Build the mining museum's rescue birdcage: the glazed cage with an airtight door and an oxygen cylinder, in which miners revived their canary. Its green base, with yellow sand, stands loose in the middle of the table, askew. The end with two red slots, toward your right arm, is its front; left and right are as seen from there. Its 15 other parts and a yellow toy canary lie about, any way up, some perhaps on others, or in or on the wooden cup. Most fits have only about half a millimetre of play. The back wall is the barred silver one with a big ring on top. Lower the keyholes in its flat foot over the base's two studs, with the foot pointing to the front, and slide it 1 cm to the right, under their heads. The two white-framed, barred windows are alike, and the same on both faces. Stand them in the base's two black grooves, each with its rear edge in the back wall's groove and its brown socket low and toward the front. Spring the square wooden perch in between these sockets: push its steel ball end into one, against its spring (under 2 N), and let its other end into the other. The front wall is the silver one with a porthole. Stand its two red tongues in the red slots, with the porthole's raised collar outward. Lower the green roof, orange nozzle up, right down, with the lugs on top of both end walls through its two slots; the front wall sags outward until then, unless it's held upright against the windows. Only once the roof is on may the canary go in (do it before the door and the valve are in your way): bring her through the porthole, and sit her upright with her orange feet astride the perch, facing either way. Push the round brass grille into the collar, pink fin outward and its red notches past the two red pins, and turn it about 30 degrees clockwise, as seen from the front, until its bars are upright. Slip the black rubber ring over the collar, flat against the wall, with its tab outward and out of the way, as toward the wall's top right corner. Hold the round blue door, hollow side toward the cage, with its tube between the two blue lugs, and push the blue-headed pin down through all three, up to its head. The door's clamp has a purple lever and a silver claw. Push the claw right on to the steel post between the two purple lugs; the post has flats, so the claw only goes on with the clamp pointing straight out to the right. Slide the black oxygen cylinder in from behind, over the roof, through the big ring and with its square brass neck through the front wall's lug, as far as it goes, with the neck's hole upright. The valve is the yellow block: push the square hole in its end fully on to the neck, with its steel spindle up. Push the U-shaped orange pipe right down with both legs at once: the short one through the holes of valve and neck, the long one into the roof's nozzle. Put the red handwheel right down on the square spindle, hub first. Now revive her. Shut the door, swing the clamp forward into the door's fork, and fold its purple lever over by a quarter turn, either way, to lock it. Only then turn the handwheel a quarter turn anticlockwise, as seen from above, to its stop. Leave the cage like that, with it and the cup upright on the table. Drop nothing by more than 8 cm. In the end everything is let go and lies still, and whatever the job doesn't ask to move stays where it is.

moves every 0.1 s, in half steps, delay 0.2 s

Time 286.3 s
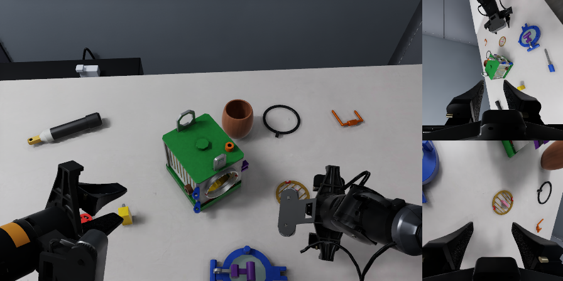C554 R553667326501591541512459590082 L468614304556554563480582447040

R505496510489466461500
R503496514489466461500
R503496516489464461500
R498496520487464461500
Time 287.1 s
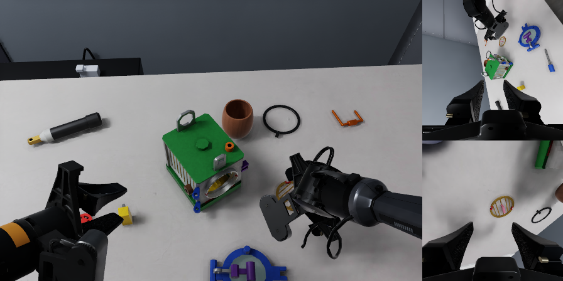C554 R550665332520592535463474589082 L468614304556554563480582447040

R492498523490474469500
R494498520492480473500
R497498516492484477500
R501496510495490484500
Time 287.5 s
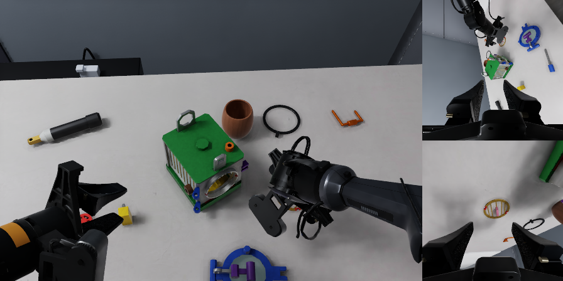C554 R546665337528590534445486583082 L468614304556554563480582447040

R501498508495492486500
R501498508495492486500
R499498512495490484500
R499498512495490484500
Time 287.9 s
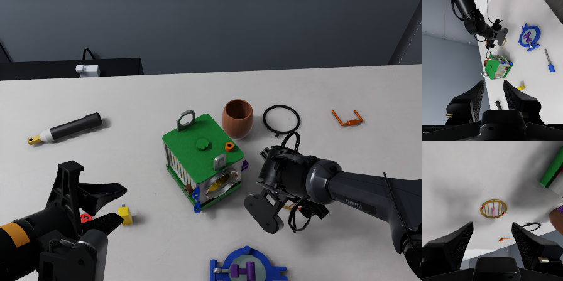C554 R545666339532589533440492579082 L468614304556554563480582447040

R502496506497492486500
R506496502499496490500
R508496501501498492500
R508496501501500492500
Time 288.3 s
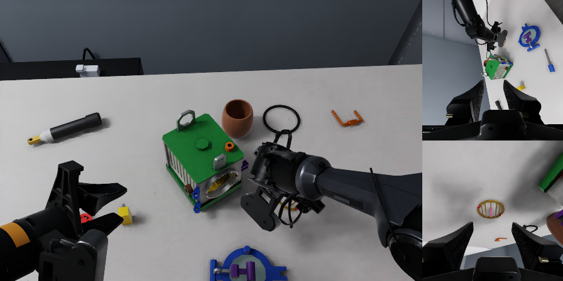C554 R543666341534588533436497576082 L468614304556554563480582447040

R508496499500500494500
R508496499500500494500
R508498499
R506498498
